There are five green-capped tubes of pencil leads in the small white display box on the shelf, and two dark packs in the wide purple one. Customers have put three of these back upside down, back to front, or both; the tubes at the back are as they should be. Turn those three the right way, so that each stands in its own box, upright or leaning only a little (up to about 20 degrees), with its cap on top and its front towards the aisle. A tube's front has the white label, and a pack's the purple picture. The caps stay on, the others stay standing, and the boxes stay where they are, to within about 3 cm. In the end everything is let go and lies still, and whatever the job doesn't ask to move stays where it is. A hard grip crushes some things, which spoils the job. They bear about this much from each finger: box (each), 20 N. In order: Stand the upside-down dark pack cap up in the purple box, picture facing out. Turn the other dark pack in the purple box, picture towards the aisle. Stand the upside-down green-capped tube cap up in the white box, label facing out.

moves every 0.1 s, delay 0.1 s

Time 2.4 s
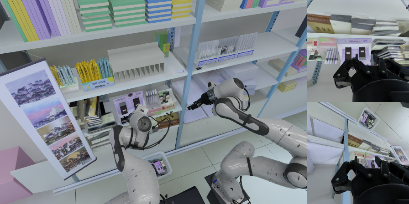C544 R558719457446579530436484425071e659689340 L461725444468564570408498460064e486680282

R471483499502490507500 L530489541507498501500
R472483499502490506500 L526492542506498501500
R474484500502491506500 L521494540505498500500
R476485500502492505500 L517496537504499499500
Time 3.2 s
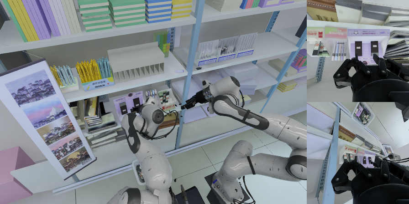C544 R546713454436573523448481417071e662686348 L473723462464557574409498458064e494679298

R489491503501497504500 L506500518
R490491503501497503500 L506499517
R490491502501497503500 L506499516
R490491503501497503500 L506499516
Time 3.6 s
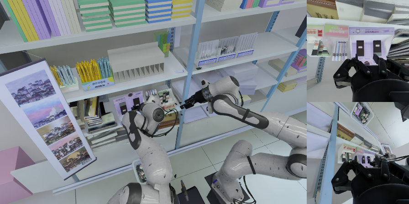C544 R544713454435572522450480416071e662685350 L473724465464557574409498458064e495679302

R491492503501497503500 L505499514
R492493503501497503500 L505498511
R494493504501498503500 L504497509
R494493504501498502500 L504497507
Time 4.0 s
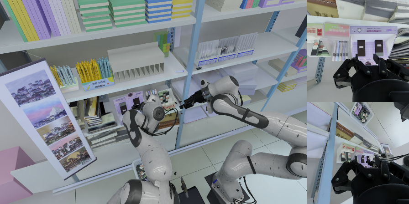C544 R543712454434572521451480415071e662685350 L474724467464557574409498458064e495678305

R495493504501498502500 L504497506
R495493503501498502500 L504498506
R495494503 L503498505
R497497502 L502499504
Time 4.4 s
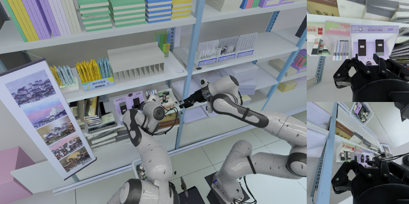C544 R542711454433571521452480414071e662685351 L474723469465556575409499458064e495678305

R498498501 L501499502
hold
hold
hold
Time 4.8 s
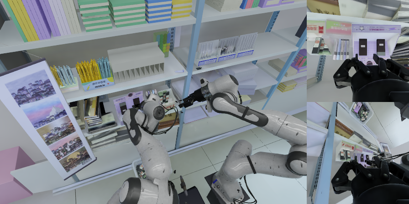C544 R541710455432571521453480414071e662684352 L475723469465556575409500458064e494678306

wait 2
L497507507
L494513515
L490518522
L489519525
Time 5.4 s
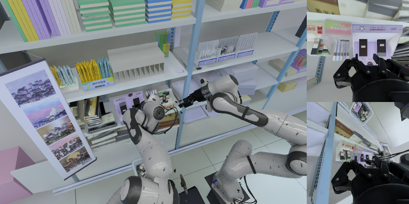C544 R541710455432571521453480414071e662684352 L474725471465556575409499458064e495678309

L491515521
L494511518
L496509515
L498506511
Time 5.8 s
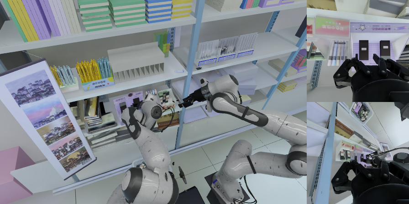C544 R541710455432571521453480414071e662684352 L471730477465556575409499458064e495678316

L497506510
L497505509
L497505508
L497506508
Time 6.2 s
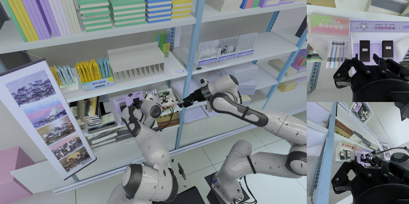C544 R541710455432570521453480414071e662684352 L470732480465556575409500458064e495678319

L497506508
L496506509
L497505507
L498503505
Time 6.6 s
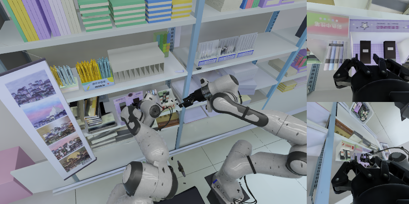C544 R541710455432570521453480414071e662684352 L469734482465556575409500458064e495678322

L499501503
hold
hold
hold
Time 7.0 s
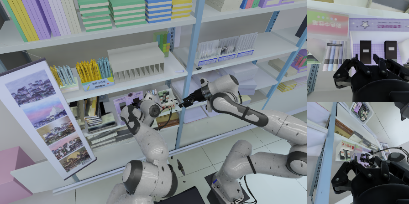C544 R541710455432570521453480414071e662684352 L469734483465556575409500458064e495678323

hold
hold
hold
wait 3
L500500499499500500460
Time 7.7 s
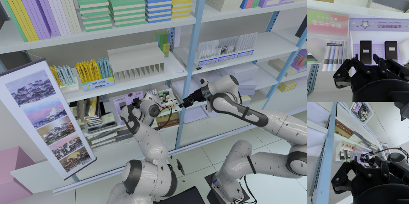C544 R541710455432570521453480414071e662684352 L469734483465556575409500458064e495678323

L500500499499500500460
L500500499499500500460
L500501499499500500460
L500501499499500500460
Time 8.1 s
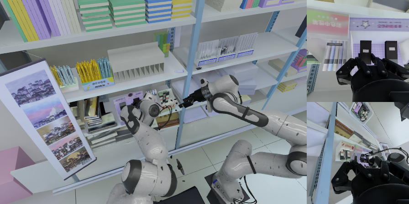C544 R541710455432570521453480414071e662684352 L469734483465556575409500458044e494678323

L500501499499500500460
L500501499499500500460
hold
hold
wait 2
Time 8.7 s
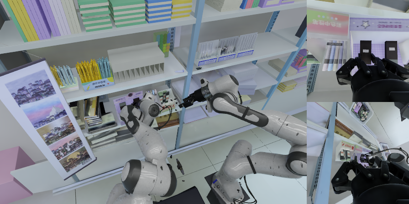C544 R541710455432570521453480414071e662684352 L469734483465556575409500458044e494678323

R501499499500499501500 L503491492502500501490
R501497497501498502500 L506480486504500502490
R501495495501496503500 L510469478508500504490
R501493493502495504500 L510462471512499507490
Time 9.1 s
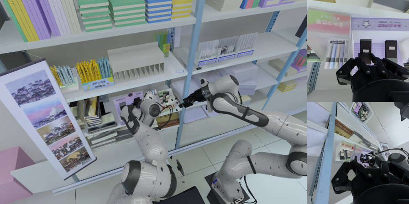C544 R541710455432570521453480414071e663685352 L471732482466556576409501459044e494678321

R500494493502494504500 L507467472512499508490
R500494492502493504500 L509471466512498504490
R500494491501492505500 L512474460511498500490
R499493491501492505500 L513477457510498496490
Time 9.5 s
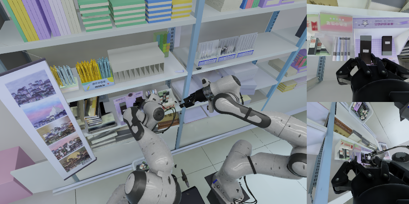C544 R542709453430569521455481413071e664686351 L474725477464550579408498460044e498680313

R499492489502491506500 L515478458511499489490
R500491488502490506500 L515480461512500482490
R500490487503490506500 L513482467512500476490
R500490487503489507500 L512484473512501473490
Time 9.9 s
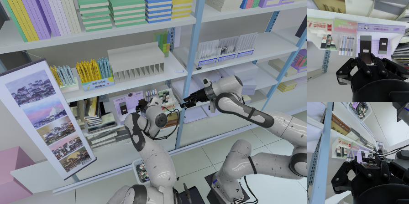C544 R542706451426565517462480410071e668688352 L481720466469548582409510461044e497681300

R500489486503489507500 L511485478511502471490
R501490486503489507500 L513487482511503470490
R501490486503490507500 L514489484509503469490
R501490486503490507500 L514489485508503469490
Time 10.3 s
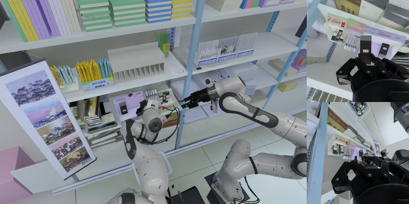C544 R542703448422561514469481407071e672691353 L484716460483548586413534464044e489678293

R500490486503490508500 L514488484507503469490
R500489486503489508500 L514487484507503469490
R500489487503489508500 L514486484506503468490
R500489487503490508500 L514486484505502468490
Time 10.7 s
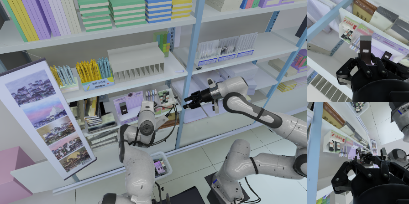C544 R543700444417555509477482404071e676695355 L489715456500548588425558468044e476673290

R500489487503490508500 L513485484504502468490
R500490487504490508500 L512484484503502469490
R501490487504490508500 L511483484502502469490
R501489487504490508500 L511482483501502469490
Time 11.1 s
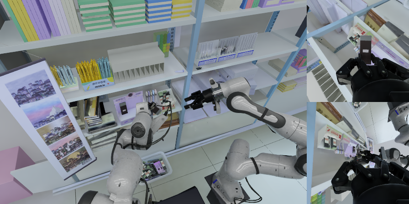C544 R543698442414551505484483403071e680698357 L493713453514547587440574470044e462670290

R500489487504491508500 L510481483500502469490
R500489488504491508500 L510481482500502468490
R500489488504491509500 L509481482499502468490
R500489489504491509500 L507481480497502468490
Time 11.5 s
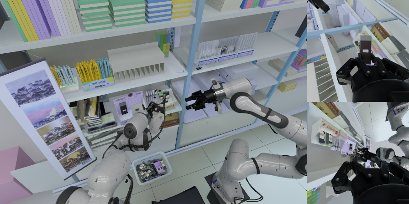C544 R544694438411545501492486401071e684702359 L499711449532543584463588469044e444669294

R500489489504491509500 L506480479495502469490
R499489489504492509500 L505478477494502468490
R499489490504492510500 L505478477493502468490
R498489490505492510500 L506479476492503468490
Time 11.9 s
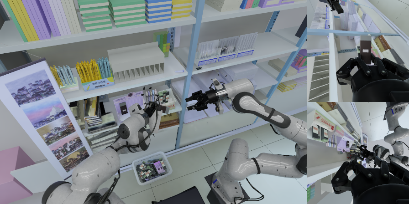C544 R544692434408540496500489401071e687706361 L504709446546539580484592464044e429671298

R498489491505492510500 L506481476491504468490
R498489491505493510500 L506482477490505469490
R497489492504493510500 L505483477488505469490
R497490492504493510500 L505483477487506469490
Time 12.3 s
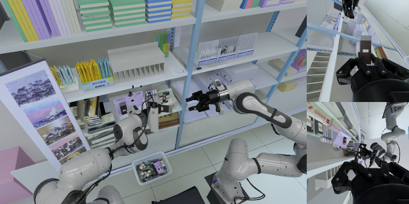C544 R544689431406534491507493400071e690710364 L508706442559533574504590456044e416675302

R497490493504493510500 L506484477486507470490
R497490493505493511500 L507484478485507470490
R496490493505494511500 L507485478484508471490
R496491493505494511500 L507485479483508471490
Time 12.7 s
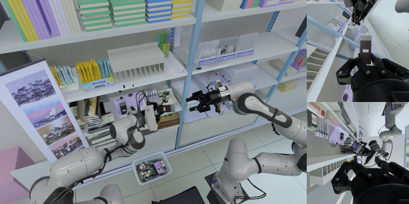C544 R544686428405527487513497401071e692713368 L512703437570528565521580444044e404682307

R495492493504494511500 L507485480482509472490
R495492494504494511500e506510519 L507484481481509472490
R493493495504494511500e505508520 L507483482481510473490
R492495496505494510500 L507481483480510474490
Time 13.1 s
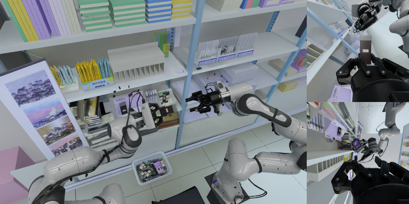C544 R543684426404520483518502402071e694717372 L516701432581522554530564429044e395688312

R490497498505495510500 L508481484480510475490
R488498498505494510500 L507481485479510476490
R488498499504494510500 L508482486479510477490
R488498499504494510500 L508482487478511478490
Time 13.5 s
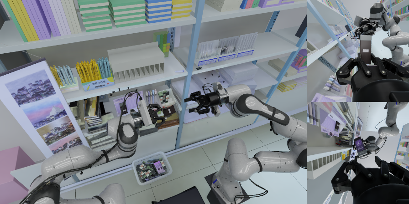C544 R541684424403514480522508403071e695718376 L520699427590515542532544416044e390694317

R489498499503495510500e501504526 L507482488478511479490
R490498500503496509500e500502521 L506483489478511480490
R483499499503498506500 L502485493484507484490
R478501499502500504500 L499488497489504488490
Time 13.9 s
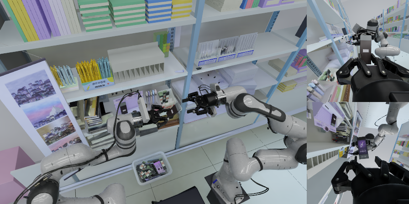C544 R538683423403507475526512404071e696719383 L524696423595508529527523406044e387697320

R478501499 L496490500493501491490
R475502498 L495491501495500493490
R476502499 L495492502496500494490
R477502500 L494492502496500494490
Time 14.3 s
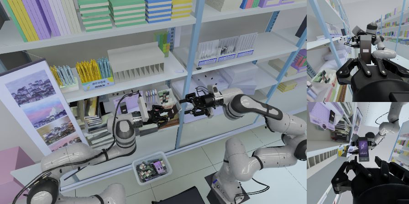C544 R534683421403505474526512404071e695718388 L525695422596505527525517405044e386699322

R479502501 L495493501497500495490
R483501503 L497495501498500496490
R484501503 L498498500
R485500504e491483508
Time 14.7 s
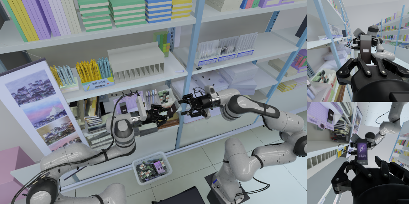C544 R530684420404505474526512404071e694716392 L524693422596502526526513404044e385701323

R484499503e490482509
R483499503
R484499504 L501502500
R487498505 L501502500
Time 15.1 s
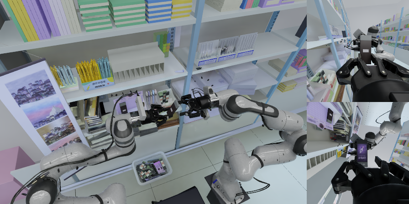C544 R528684419403505474526512404071e693714392 L523693422597501526526512404044e385702323

R489497505 L501502501
R491496506 L501502501
R492496506 L500502501
R492496506 L501502500
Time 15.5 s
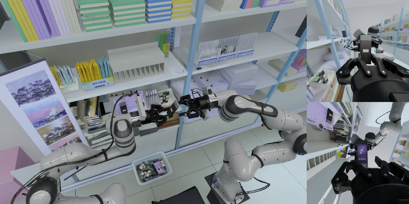C544 R527685419403505474526512404071e692713393 L524693422597501526526512404044e385702323

R492497505 L501502500
R494498504
R496499503
R499500502
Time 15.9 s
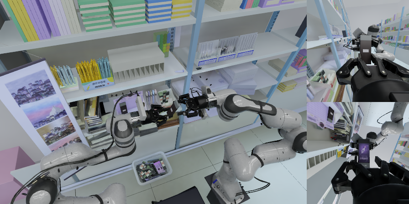C544 R525684420403505475525514404071e691711395 L524693422596501527526512404044e385702323

hold
R502500501
R502500500
R502501500
R502501500
R502500500
R502500499
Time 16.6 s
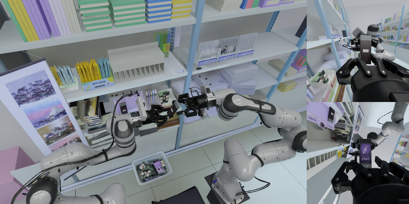C544 R525684421403505475525514404071e690710395 L524694422596502527526513404044e385701323

R502500499
R502500499
R502500498500499500460
R502500498500499500460
R501501498500499500460
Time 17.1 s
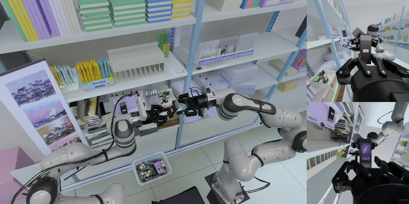C544 R525683421403505475525514404063e691710395 L524694422596502527526513404044e385701323

R501501498500499500460
R501502498500499500460
R500502497501499499460
R500502497501499499460
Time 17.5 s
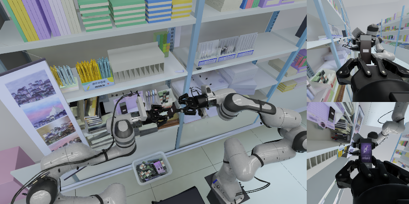C544 R525683422403505476525514404044e691711395 L524694422596502527526513404044e385701323

R500502497501499499460
R500502497
R500502497
R500502497
R500502497
R500502497
R500502497 L498499501
R500502497 L498499501
R500502497 L498499501
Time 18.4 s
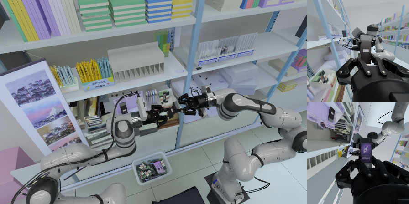C544 R525683421403505475525514404044e691711395 L524694422596502527526513404044e385701323

R500501498 L498499502
R500501498 L498498502
R500501498 L498498502
L498498502
